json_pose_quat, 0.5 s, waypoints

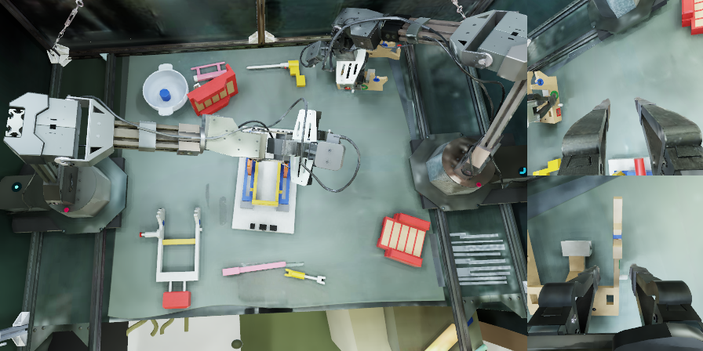R 257 -259 53, -12 -35 -93, -95 33 0, 31. L 34 -147 159, 12 -79 -60, -90 17 -41, 25. Camera -204 20 861, 26 -1 -97, -6 -100 -1
{"right": {"position": [0.257, -0.259, 0.053], "rotation": [0.153, 0.569, -0.800, 0.112], "gripper": 0.031}, "left": {"position": [0.034, -0.147, 0.159], "rotation": [0.193, 0.499, -0.741, 0.407], "gripper": 0.025}}

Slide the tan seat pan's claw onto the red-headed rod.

{"right": {"position": [0.253, -0.266, 0.042], "rotation": [0.158, 0.565, -0.801, 0.115], "gripper": 0.030}, "left": {"rotation": [0.192, 0.499, -0.741, 0.407], "gripper": 0.026}}
